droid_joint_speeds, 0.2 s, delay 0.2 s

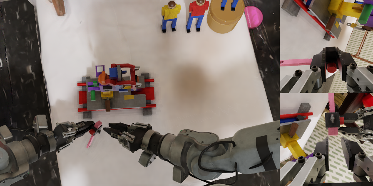R joints -25 43 -73 110 -97 -20 -20, 326 61 149, 54 71 -45, -43 69 58, 22. L joints 16 -28 71 -91 -140 23 16, 351 113 113, 21 -82 -53, 37 -44 82, 16. Camera 107 33 1359, 23 -6 -97, -25 -97 0

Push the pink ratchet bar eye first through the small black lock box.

[0.00, 0.00, 0.00, 0.01, 0.00, 0.00, -0.01, 0.79, 0.00, 0.00, 0.00, 0.00, 0.00, 0.00, 0.00, 1.00]
